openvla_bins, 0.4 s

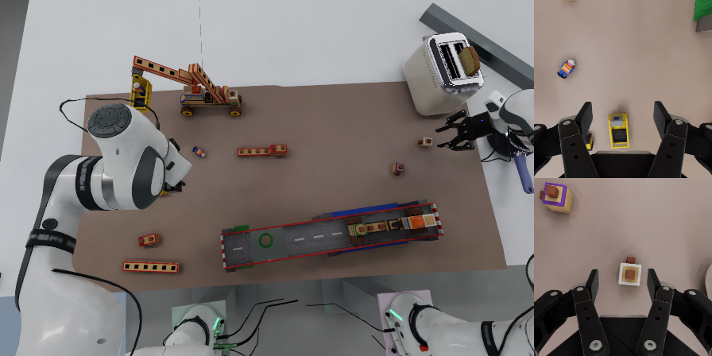R 637 -147 907, -44 19 88, 4 -97 23, 57. L -255 -14 728, -1 23 97, 12 97 -23, 68. Camera 934, 1 -23 -97

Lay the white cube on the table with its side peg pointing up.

128 131 137 129 125 127 166 128 128 128 128 128 128 199
